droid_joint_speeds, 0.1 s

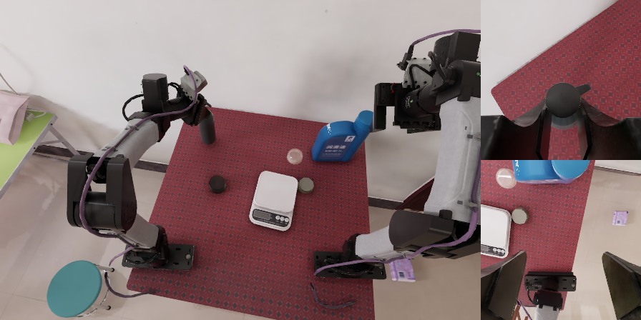R joints -11 84 109 -86 -6 -10, 274 -317 326, 48 1 -87, 1 -100 0, 87. L joints -2 87 57 0 38 23, 417 170 196, 67 -63 -40, -70 -71 -5, 26. Camera -141 32 864, 49 2 -87, 5 -100 0

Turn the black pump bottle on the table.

[0.00, 0.00, 0.00, 0.00, 0.00, 0.00, 0.00, 0.01, 0.00, 0.00, 0.06, 0.01, -0.01, 0.31]
